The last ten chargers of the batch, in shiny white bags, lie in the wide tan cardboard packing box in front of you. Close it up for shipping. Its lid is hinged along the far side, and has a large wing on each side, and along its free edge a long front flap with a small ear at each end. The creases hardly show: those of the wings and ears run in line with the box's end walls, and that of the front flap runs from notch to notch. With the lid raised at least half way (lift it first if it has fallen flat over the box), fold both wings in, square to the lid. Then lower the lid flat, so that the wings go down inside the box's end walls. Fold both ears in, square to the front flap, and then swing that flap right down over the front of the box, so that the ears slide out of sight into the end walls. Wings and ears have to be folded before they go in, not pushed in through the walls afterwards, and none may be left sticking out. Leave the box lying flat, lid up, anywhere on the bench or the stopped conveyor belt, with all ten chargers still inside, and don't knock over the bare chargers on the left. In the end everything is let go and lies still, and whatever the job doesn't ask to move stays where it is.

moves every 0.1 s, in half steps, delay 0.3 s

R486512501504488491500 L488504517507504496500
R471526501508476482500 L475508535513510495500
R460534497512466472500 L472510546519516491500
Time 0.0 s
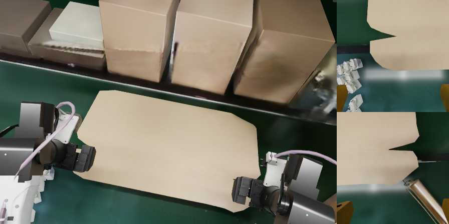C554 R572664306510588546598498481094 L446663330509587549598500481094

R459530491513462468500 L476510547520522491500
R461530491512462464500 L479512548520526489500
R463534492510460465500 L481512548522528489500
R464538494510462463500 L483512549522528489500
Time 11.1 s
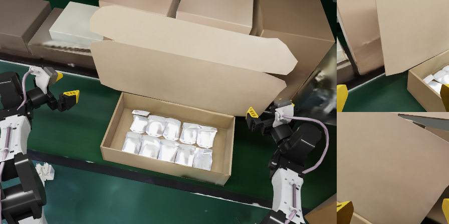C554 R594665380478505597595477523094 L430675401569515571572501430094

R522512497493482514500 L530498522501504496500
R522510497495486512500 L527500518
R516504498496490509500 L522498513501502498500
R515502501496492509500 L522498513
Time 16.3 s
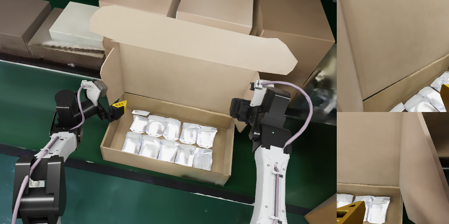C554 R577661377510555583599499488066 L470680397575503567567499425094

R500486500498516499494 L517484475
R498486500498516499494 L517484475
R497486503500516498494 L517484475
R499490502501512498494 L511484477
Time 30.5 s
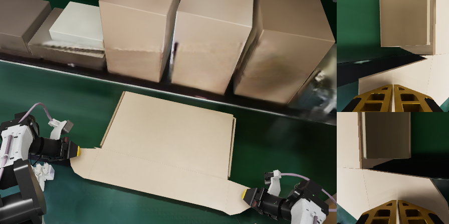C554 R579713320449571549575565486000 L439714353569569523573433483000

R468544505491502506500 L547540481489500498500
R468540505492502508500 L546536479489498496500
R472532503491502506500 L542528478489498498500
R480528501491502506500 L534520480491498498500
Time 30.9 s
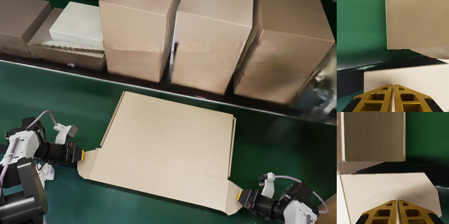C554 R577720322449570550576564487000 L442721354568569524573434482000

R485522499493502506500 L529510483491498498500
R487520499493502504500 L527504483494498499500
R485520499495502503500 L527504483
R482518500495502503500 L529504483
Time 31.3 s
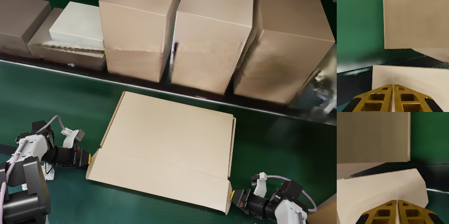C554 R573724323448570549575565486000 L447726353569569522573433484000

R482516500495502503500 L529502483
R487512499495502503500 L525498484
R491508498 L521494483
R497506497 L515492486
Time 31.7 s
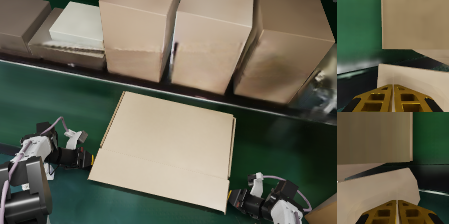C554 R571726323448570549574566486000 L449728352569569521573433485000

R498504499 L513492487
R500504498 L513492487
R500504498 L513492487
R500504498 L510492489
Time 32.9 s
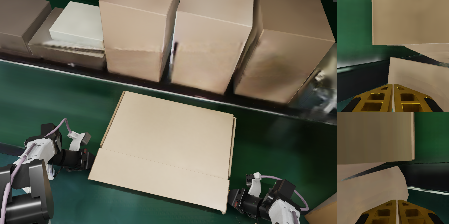C554 R569727323447570548573566484000 L452727350569570521573433486000

R515500494 L484496502
R528496489 L468490504
R544472477498500492500 L449464502505500505500
R560446475503500485500 L433438506511500510500
R550410476508500471500 L441406495517500519506
R531382476513500460500 L454382488525500527506
R497394486516500455500 L467386498525500527513
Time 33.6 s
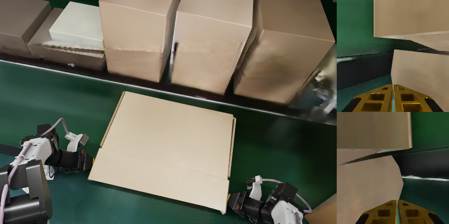C554 R570726319445571544571568480000 L450725348569570518572432489000

R470422497512502456500 L469404507520498524512
R460462497503506470500 L472442513510498518506
R450494496497510478500 L477458514505498513519
R445510501497514478500 L478460520507496513518
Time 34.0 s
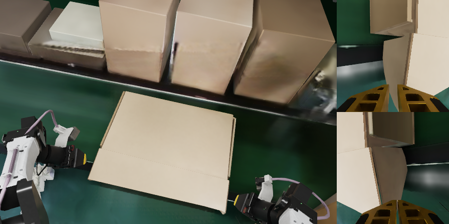C554 R571710315457577548581556484000 L445708345561575525579441484010

R433512502497514478500 L479454525509496512508
R443526503503520477500 L481446525509496512518
R456546506508524473500 L486442526509496512518
R476548502505526478500 L489450523507496511509
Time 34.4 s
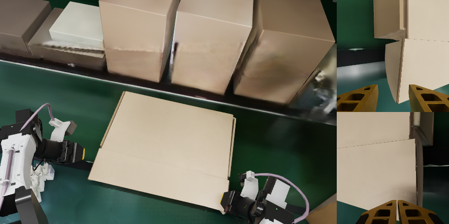C554 R559708315467580550589544487000 L443701346556578527583447482030

R500558508507526478500 L491448523507496511519
R518564523514528474500 L489446523507496511518
R521560518511522477500 L489452523507496511509
R526562525512522472500 L490452525507496511519
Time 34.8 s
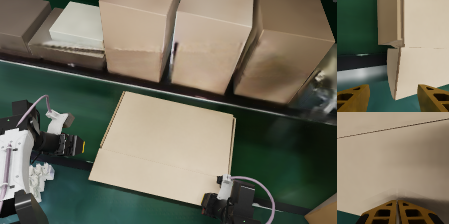C554 R548714317479579557593534487000 L441694349551580531586452482053

R533564542517522467500 L488450526505496511518
R500500500500500500505 L500500500500500500508
R500500500500500500505 L500500500500500500500
R500460516515498505505 L501508496
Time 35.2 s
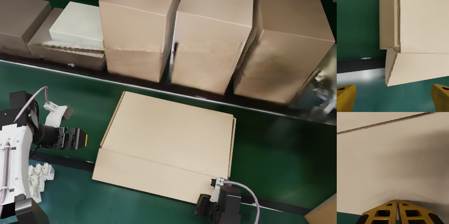C554 R547720322489573567595528485000 L441686351547582534588457481079

R503458538525500500505 L499494502
R504486509504500501505 L499492504
R506486509504502501505 L499492504
R506486509504502501505 L499492504
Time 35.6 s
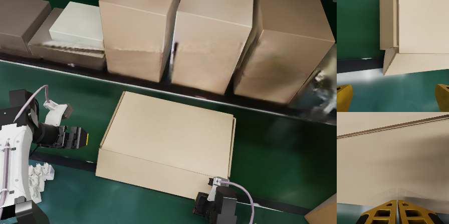C554 R547722322490572568595527486000 L441686351546582534589458481083

R518488506503500514500 L499492504
R530490503501498529500 L497492507
R535492500499496537500 L497496505
R526492498498490544500
R521486503500486543500
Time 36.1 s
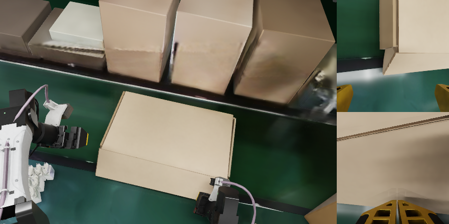C554 R549722322488572568594531485000 L441685351546582534589458481083

R516482506503486540500
R508480508507486531500 L499504502
R506480507508486527500 L499504502
R508482506507488523500 L499504502
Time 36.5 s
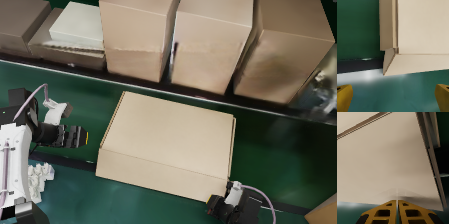C554 R556724320474571565585549480000 L441684351546582535589458481083

R512484507507490521500
R514484509507492519500
R511484510505492513500
R511484510507492513500
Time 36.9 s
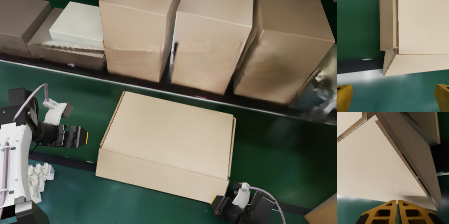C554 R558724319461567564576562482000 L441685351546582535589458481083

R514486507507494513500
R512488507506494509500
R508488508505494505500
R505488511506496501500
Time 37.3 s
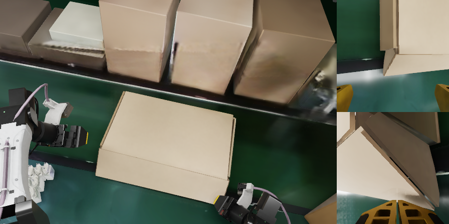C554 R559724319455563563571568482000 L441685351546582534589458481083

R507490511506496501500
R506490509506498501500
R506490509
R506492507
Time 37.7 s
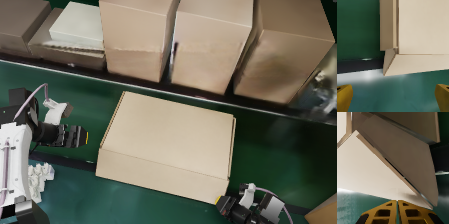C554 R560723319452562562569571483000 L441685351546582534589458481083

R506494507
R503498503
hold
hold
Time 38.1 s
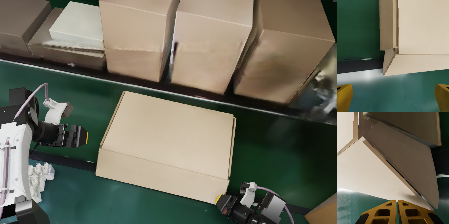C554 R560722320451560563569571485000 L441685352546582534589458481083

hold
R499512513499504494500
R498522525498506490500
R501530529496510493500
R498534525493512496500
R498532519491514498500
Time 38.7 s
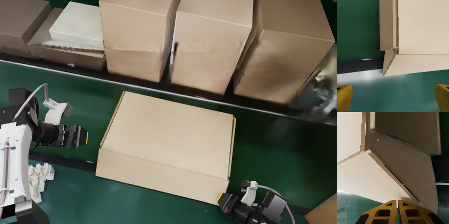C554 R562721322453559566571570488000 L441685352546582534589458481083

R496528509489514498500
R497528503490512500500
R497528507491510498500
R498530509491510496500
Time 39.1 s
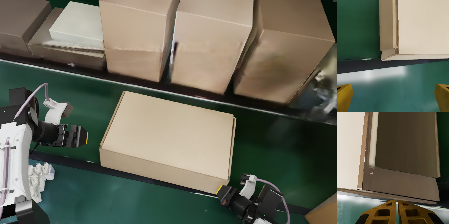C554 R563723329458558570573567489000 L441685352546582534589458481083

R498532509491510496500
R497532507491510496500
R497532503491508496500
R496532499489508496500
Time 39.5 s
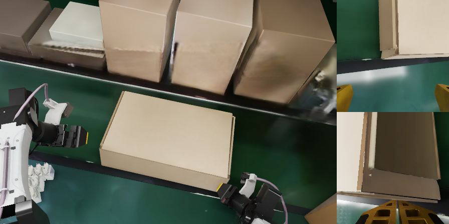C554 R563722331459556572573567488000 L441685352546582534589458481083

R495532497487508497500
R495532495487508497500
R495532495487506497500
R495532495489506496500
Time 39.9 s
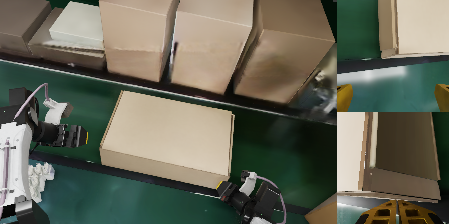C554 R564722333461555573573567489000 L441685352546582534589458481083

R495532495489506496500
R495532495489506496500
R494532493487506497500
R494532493487506497500
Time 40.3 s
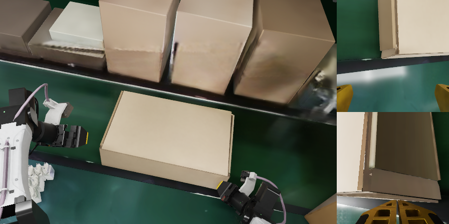C554 R564722333461555574573567488000 L441685352546582534589458481083

R494532493487506497500
R494532493487506497500
R493538487487504497500
R492544483487502497500
R489550480487500497500
R491556480487500497500
R491558481489502496500
R492552485491502496500
R490544486489502496500
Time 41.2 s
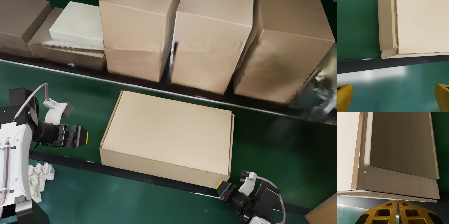C554 R564724333461556573573567488000 L441685352546582534589458481083

R492542492487502497500
R494538499489502496500
R497530505493502497500
R500520510495502497500
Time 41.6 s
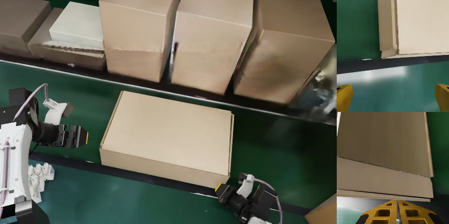C554 R564729333461557572574566488000 L441685352546582534589458481083

R501514514495502497500
R502508518495502495500
R502506516495504495500
R500506510495504497500
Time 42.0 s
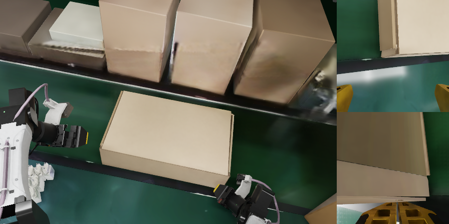C554 R563732333460558571573567487000 L441685352546582534589458481083

R499506506495504497500
R499508504496504499500
R499506504496504499500
R499506504496504499500
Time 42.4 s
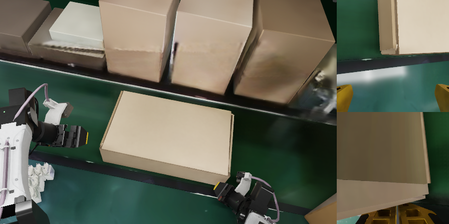C554 R564732335461558571574566487000 L441685352546582534589458481083

R499506504496504499500
R500506502
R500504502
hold
hold
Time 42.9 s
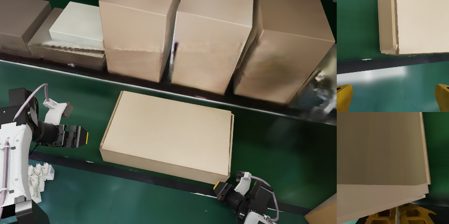C554 R563732336461559571574566486000 L441685352546582534589458481083

hold
hold
R499484471497496495506
R499466443492494492506
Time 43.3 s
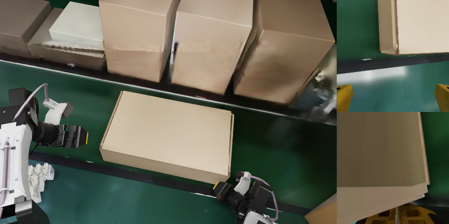C554 R564733336462560571574565484000 L441685352546582534589458481083

R509432434494492483513
R522408443502490475512
R533398459503490470524
R541388474504490466519
R536386487505490468527
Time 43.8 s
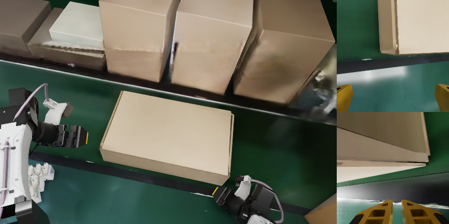C554 R562728327461567563574563479010 L441685352546582534589458481083

R530386495503490470519
R520392499500492473527
R513394503498492476519
R509394504499492478526
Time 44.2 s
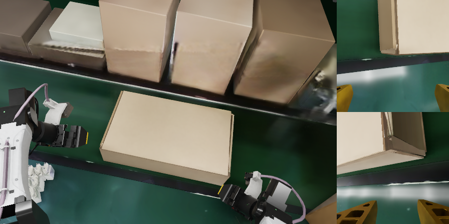C554 R566711322466574558582554480046 L441685352546582534589458481083

R503396505499492478518
R503420505498494482516
R505448503497494486508
R504480499496496493500
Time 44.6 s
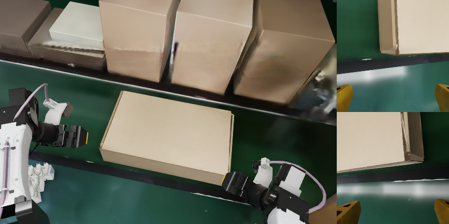C554 R568693322472579554587545480082 L441685352546582534589458481083

R501496496497496497500
R499500494
R497500495
R497500495
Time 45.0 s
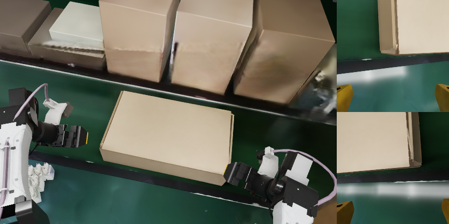C554 R569684324476581554590539481093 L441685352546582534589458481083

R497500495
R497500497
hold
hold
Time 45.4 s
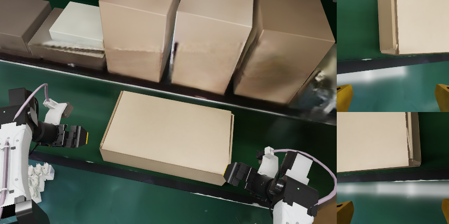C554 R569684324476582553590539481093 L441685352546582534589458481083

hold
hold
hold
hold
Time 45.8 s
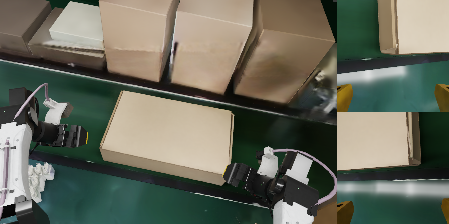C554 R569684323476582552591538482093 L441685352546582534589458481083

hold
hold
hold
hold
